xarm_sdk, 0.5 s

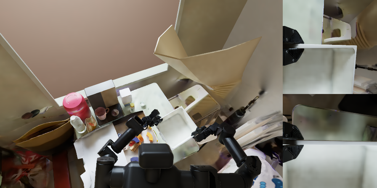R 399 -356 199, 13 30 -95, 77 57 28, 10. L 518 -83 228, 46 -62 -64, -82 -57 -4, 10. Camera -106 42 1516, 56 4 -83, 7 -100 0
right.set_servo_cartesian([399.4, -356.1, 199.5, 163.3, -9.2, 129.1])
right.set_gripper_position(83)
left.set_servo_cartesian([518.4, -83.3, 227.7, -176.1, -50.2, -58.3])
left.set_gripper_position(81)

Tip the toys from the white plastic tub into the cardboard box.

right.set_servo_cartesian([393.1, -364.6, 181.3, 166.1, -12.1, 127.3])
right.set_gripper_position(0)
left.set_servo_cartesian([518.9, -97.2, 200.2, -181.3, -47.8, -55.7])
left.set_gripper_position(0)
